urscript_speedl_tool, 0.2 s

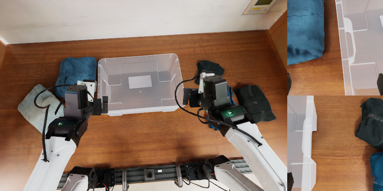R 223 617 257, -1 76 65, 100 -2 4, 100. L -212 624 226, -6 76 64, 100 8 -1, 99. Camera 792, 0 93 36, 100 0 0

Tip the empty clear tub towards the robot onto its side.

speedl(in_tool([0.050, -0.049, 0.075, 0.01, -0.72, -0.04]), a=5) # right
rq_move(0) # right
speedl(in_tool([0.057, 0.013, 0.067, -0.01, -0.73, -0.08]), a=5) # left
rq_move(2) # left
